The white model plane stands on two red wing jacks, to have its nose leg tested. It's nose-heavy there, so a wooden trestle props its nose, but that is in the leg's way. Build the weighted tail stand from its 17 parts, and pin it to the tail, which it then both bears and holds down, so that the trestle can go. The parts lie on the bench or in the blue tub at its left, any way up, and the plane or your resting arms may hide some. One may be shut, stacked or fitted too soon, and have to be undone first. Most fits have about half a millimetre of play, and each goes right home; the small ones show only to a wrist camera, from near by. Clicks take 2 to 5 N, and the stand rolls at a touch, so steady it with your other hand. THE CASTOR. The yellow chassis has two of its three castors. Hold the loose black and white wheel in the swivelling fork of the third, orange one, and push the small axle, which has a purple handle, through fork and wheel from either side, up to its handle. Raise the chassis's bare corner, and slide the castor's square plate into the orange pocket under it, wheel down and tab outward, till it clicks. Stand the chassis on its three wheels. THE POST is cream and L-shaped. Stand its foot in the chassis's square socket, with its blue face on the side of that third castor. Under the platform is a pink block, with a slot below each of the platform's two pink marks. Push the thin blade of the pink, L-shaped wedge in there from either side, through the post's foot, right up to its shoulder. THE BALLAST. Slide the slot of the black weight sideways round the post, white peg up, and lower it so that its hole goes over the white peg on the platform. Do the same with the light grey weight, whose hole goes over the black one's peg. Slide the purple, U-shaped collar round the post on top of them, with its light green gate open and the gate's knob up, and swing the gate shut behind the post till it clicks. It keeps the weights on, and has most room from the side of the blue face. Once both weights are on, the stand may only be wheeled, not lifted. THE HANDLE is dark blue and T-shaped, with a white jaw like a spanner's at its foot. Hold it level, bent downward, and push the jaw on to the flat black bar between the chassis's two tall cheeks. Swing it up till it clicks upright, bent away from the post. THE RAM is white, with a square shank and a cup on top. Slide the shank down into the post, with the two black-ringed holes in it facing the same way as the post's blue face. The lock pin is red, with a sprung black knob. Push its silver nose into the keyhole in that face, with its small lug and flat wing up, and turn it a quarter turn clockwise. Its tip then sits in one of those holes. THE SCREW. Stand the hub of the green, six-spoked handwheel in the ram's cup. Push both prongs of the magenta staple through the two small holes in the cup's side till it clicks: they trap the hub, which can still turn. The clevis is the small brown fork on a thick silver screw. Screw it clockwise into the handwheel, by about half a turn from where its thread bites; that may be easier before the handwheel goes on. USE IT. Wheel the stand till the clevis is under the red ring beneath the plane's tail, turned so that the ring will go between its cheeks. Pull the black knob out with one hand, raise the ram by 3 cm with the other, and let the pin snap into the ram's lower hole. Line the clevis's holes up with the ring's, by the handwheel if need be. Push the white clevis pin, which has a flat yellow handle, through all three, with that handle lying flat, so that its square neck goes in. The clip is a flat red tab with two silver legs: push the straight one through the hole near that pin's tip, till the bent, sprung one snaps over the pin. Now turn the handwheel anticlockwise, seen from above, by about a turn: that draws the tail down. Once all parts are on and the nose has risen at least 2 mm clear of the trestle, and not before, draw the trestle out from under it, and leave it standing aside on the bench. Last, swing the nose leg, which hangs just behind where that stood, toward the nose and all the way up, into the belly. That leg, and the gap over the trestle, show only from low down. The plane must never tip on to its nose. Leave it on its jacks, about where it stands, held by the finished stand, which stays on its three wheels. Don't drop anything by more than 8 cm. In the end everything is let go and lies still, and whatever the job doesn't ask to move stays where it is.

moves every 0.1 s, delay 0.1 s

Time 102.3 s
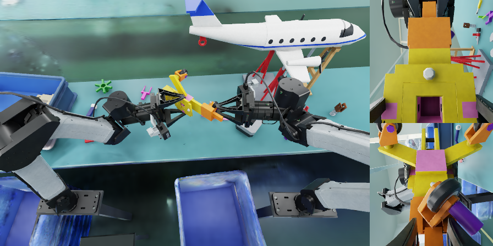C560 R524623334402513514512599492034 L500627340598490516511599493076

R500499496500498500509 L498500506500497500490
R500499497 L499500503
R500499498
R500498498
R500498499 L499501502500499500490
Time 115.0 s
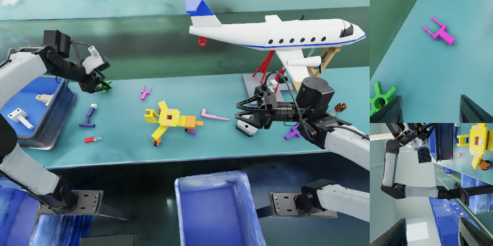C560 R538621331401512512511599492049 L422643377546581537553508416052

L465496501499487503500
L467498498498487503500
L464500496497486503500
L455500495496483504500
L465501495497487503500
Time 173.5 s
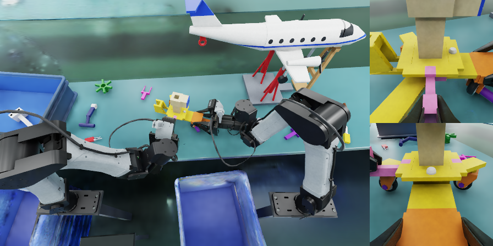C560 R510666351405519526527500596050 L488659339526532591596499473010

R494502483498491501490 L499497502500499498500
R495502486499493501490 L500498501
R496502489499494501490
R497502491499495500490 L500499500500500499500
R498501494499497500490 L500500499
R498501494499496501490
R498501494499496501490
R497501494499496500490
R497501494499496500490
R497501494499496501490
R498501494499496501490
R498501494499496500490
R497501494499497500490
R497501494499497501490
R497501494499497501490
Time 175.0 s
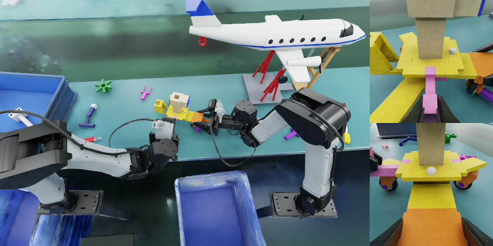C560 R510666351405519526526500596050 L488659339526532591596498473010

R497501494499497500490
R497501494499497500490
R497501494499497500490
R499500497500499500490 L500500499500500500490
R500500500500500500490
L500500499500500500514
L500500500500500500512
L499500500500500500509
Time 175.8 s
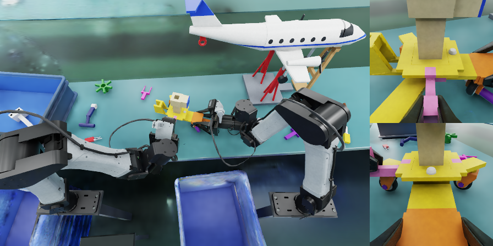C560 R509666349405519524524501597050 L488658339526532591596497473016

R503500507500504500490
R505500513501507499490
R505500513501507499490
R505500512501507499490 L499501499500500501520
R504500511501506500490 L499501499500500501520
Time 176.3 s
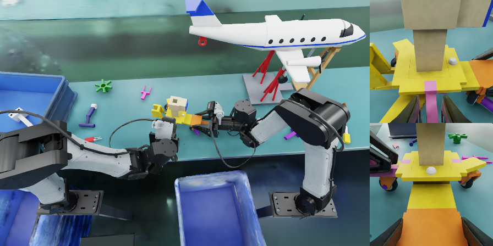C560 R508666347404519520521501598050 L488658339526531591596497473026

R503500508500505500490 L499501500500500501510
R502500506500503500490
R502500503
R501500502
hold
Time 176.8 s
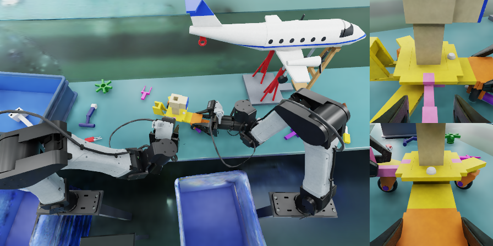C560 R509666349405519524524500597050 L488658339526531591596497473041

hold
L492498487499499502500
L486495473499498502500
L490489477
L495482477502499495500
L493485475501500498500
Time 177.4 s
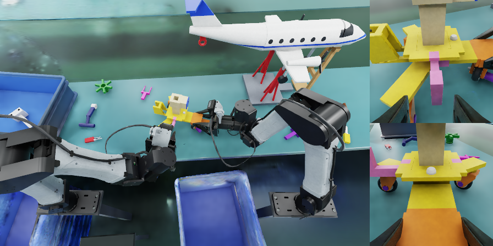C560 R509666350405519524525500597050 L485659332524535591596503473041

L494480476499502502500
L496470483497503503500
L497457491497504501525
L503446492496506498525
L506442491495508498512
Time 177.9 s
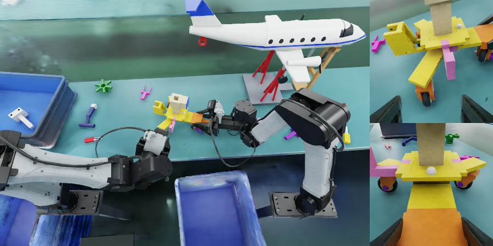C560 R509666350405519524525500597050 L478653325521541589594516470060

L509458493496507497500
L511466496495510501500
L509471499493513508500
R500500500500500500514 L511473502492516511500
R500500500500500500510 L513474506492516510500
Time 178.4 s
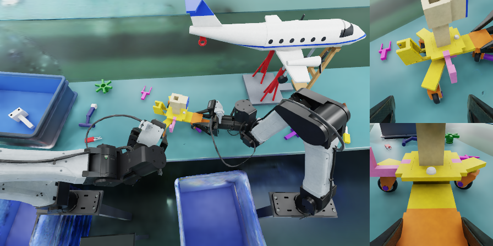C560 R509665350405519524525500597052 L476640324524550583589523461066

R500501500499500500527 L514485506492518513500
R500503499499500499520 L514492506491519515500
R500502499499500499510 L515497507490520516500
R500502499 L516502508490520516500
R511496495 L515506507489521516500
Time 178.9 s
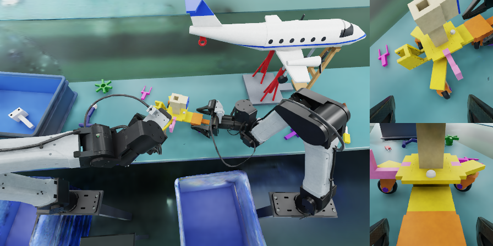C560 R509665350405518525525500597080 L476637328525564573575535444066

R522489490499499499500 L514507507488522516500
R532483488 L514505507487524514500
R533477486501498500500 L514504506487524512500
R528484489500500498500 L513503505486525510500
R524492491498501496500 L513503504486526509500
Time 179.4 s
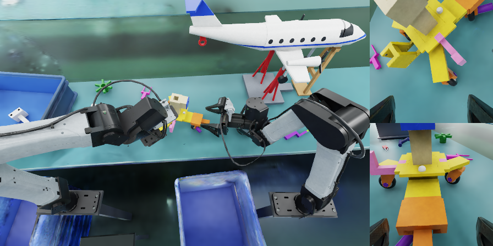C560 R519661350406521528529502596080 L476642332521580556552539424066

R530496497497505494518 L512501504486525506500
R538496500497509492518 L512500503487524504500
R538494502499510492508 L513498502489522501500
R539494501501511492500 L512497502489522500500
R541498500500512491500 L511496501488522499500
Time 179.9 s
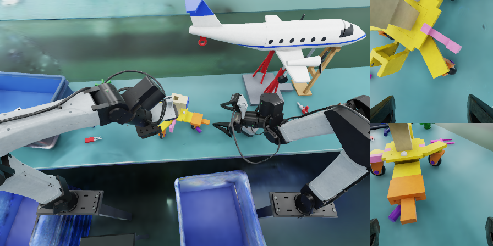C560 R532660351412532536539506592097 L474644334521591537528530409066

R539501498500511492500 L511495502489520498500
R539504496500511492500 L512494502489520496500
R541510493499511491500 L511493502489521494500
R540512491498511491500 L510493503489520494500
R540511490499511491500 L510491503489521492500
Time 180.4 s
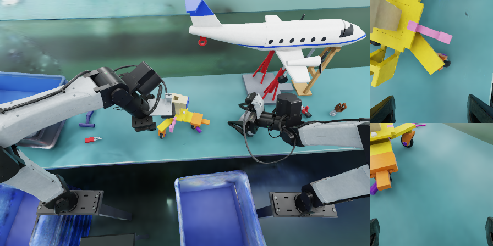C560 R549661352424543548555504583097 L473644336523595518509517402066

R541511488499511491500 L510490503488521490500
R535511487499510493500 L511489503490519489500
R521508490500505495500 L511486504490521486500
R508507492500502497500 L510483505489523483500
R503506493 L508480508489524479500
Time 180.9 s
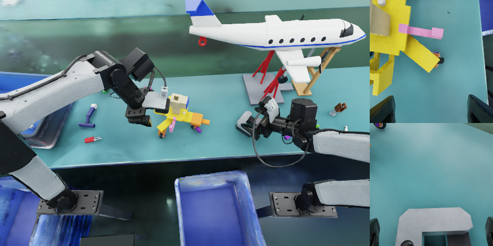C560 R562663350435549557566501575097 L471642338530595500490503401066

R502505492 L509477510490524476500
R501505492 L510474511492523473500
R501505492 L511472514494521470500
R500503494 L510473519496518467500
R500501497 L510473523498515464500
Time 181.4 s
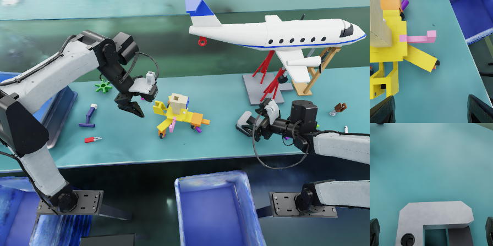C560 R563664349435550557567500575097 L467636344547586479469494405066

L508479528499509464500
L506483531498505465500
L508497531499501470500
L511509531501499475500
L511517528501497479500
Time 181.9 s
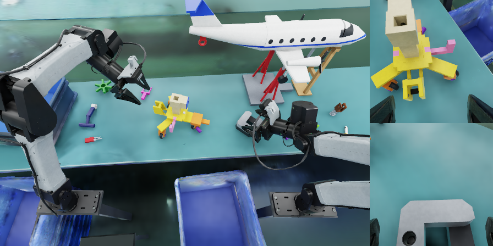C560 R563664348435550557566500575097 L465635356571566475464504407066

L509518519497497484500
L504521510493497488500
L503520504491497491500
L503519502491497492500
L502517502491497493500
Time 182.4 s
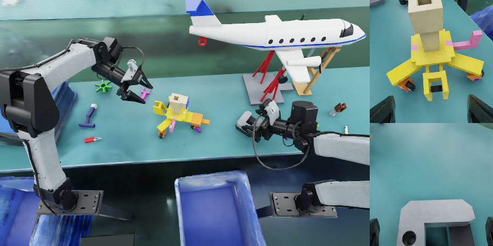C560 R563664348435550557566500575097 L466644362578558478468508406066

L502514501491497493500
L502511502493497493500
L503509502494497493500
L503508502493498493500
L503508502493498494500
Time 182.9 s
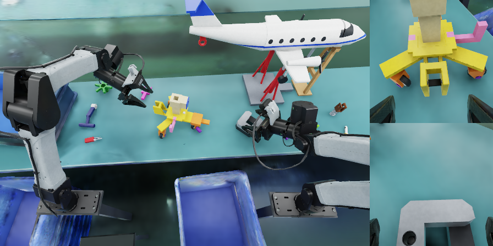C560 R563664348435550557566500575097 L465650362580556478471504405066

L503508502494498494500
L503505502495498494500
L503503501495498494500
L503502502495498493500
L503501502496499493500
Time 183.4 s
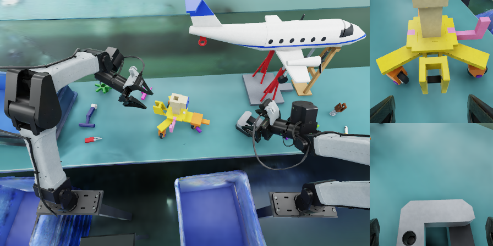C560 R563664348435550557566500575097 L465652362580556478472502404066

L504500502496499494500
L504500501496499494500
L504500501496499494500
L503500501497499495500
L502499501498500496500
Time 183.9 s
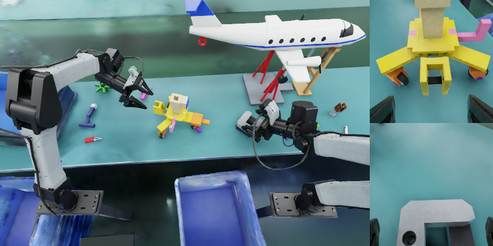C560 R563664348435550557566500575097 L465653363582553477473501404066

L501498500
hold
L501498501
hold
hold
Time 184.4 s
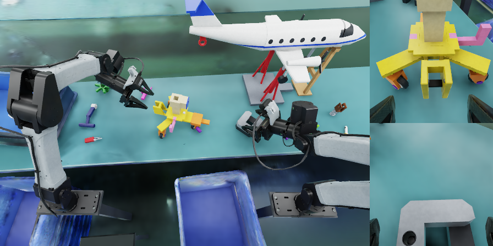C560 R563664348435550557566500575097 L466653362583550477473499404066

hold
R500503504501499500500 L507502498502499500500
R501505508502498501500 L515505494503498499500
R498508509 L517508488
R495510508 L520502483497500501500
R492508508 L520495486
R492507508 L517494489
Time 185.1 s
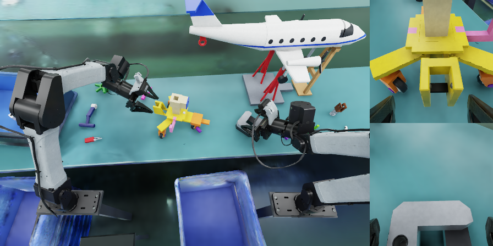C560 R563667350435549558566499575097 L471659362584550478474501403066

R493504507 L511493490
R493503509 L507491491499500501500
R492502511 L505489492
R493502511 L505489493
R494501512 L504489494
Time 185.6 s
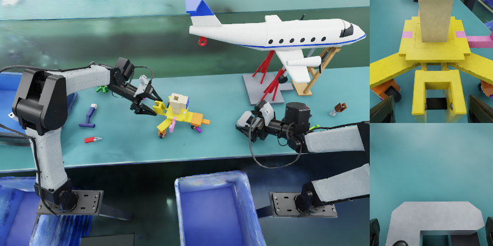C560 R561670351434550556564499576097 L474661360584549477474498403066

R494500514500502500500 L504488495
R493500514 L503488495
R493499514 L503488495503500500476
R494500513 L503488495503500500476
R495498513 L502489497503500500467
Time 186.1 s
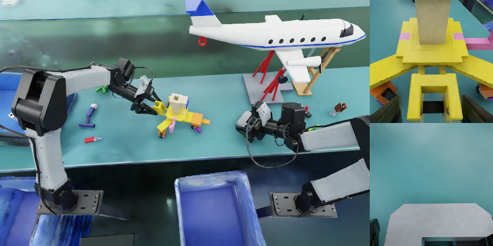C560 R559672351434551555565500576097 L474660359584549477474498403048

R496496512 L501494499502500501478
R497495512 L500500500501500501489
R497494512 L500500500501500501490
R496494512 L500500500501500501489
R496494512501500501485
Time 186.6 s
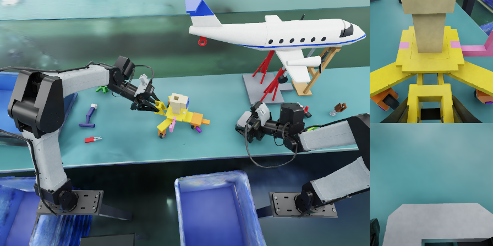C560 R559673352435551556565500576097 L475658358584549477474500403032

R498496509501500501485
R499498504500500500493
hold
hold
hold
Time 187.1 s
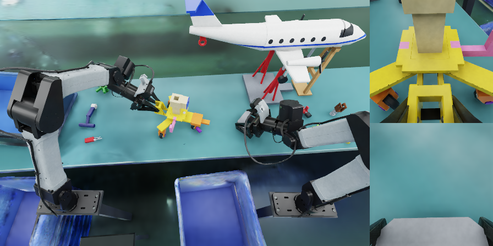C560 R558671354435550556565500576083 L475658358584550478474500403032

R500500500500500500487
R500500500500500500487
R500500500500500500489
R500500500500500500489
R500500500500500500489
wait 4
R500497498498500500490
R501493496497500500490
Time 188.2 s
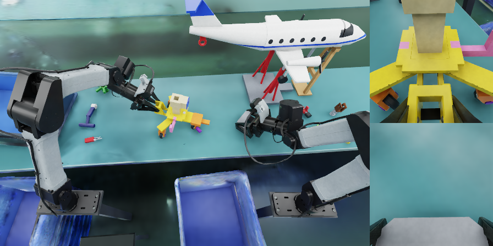C560 R558671354435551556565500576082 L475658358584550478474500403032

R501485495
R500477495499500500490
R491468487502495500490
R481458480506490501490
R471457477511483503490
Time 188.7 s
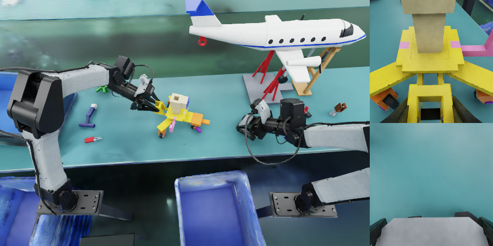C560 R558670348436559549564507576082 L475658358584550478474500403032

R468461477513480504490
R473472481511482503490
R472479480509479503490
R470482479510476504490
R467484478510473505490
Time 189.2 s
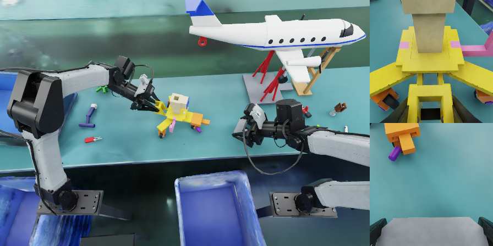C560 R549664338427558538548504588082 L475658358584550478474500403032

R465487478509472506490
R464492481509472506490
R463494484509473507490
R472490491509479507490
R476492497507484507490
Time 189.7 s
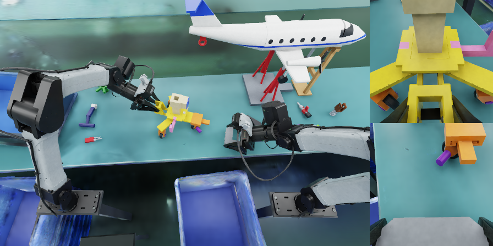C560 R538667330419556516521502598082 L475658358584550478474500403032

R479494500506487507490
R480498500505488506490
R483497499504490506490
R484494500504491506490
R485492501504492506490
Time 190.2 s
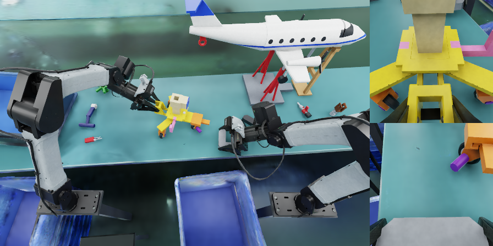C560 R533672330417555508511501599082 L475658358584550478474500403032

R486491501504492506490
R486491500504492506490
R486492500504492506490
R487491500504492506490
R489489500504493506490
